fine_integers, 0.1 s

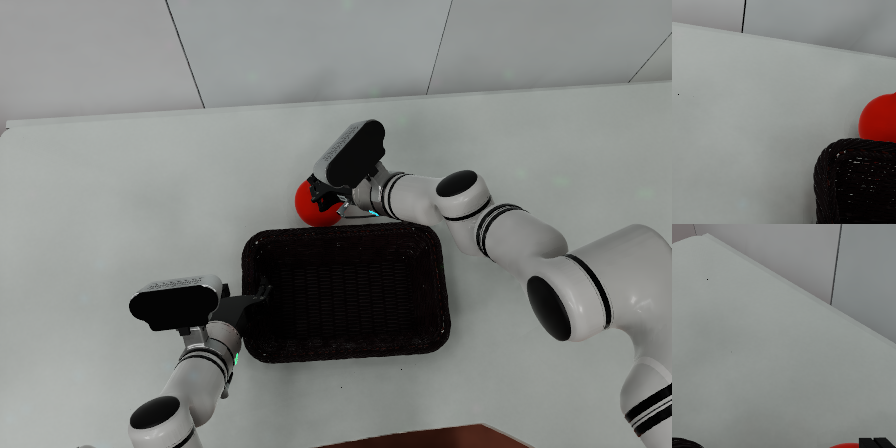R 523 67 109, 47 51 -72, 73 -68 0, 2. L 356 179 121, 64 -14 -76, 0 -98 18, 51. Camera 111 68 1017, 35 -3 -94, -7 -100 0
52347,6706,10893,-24491,-10573,-9795,220,35643,17879,12071,27918,948,10118,5129

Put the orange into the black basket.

52450,6499,15287,-24534,-10468,-9925,0,35677,19806,16038,27984,913,10149,6186
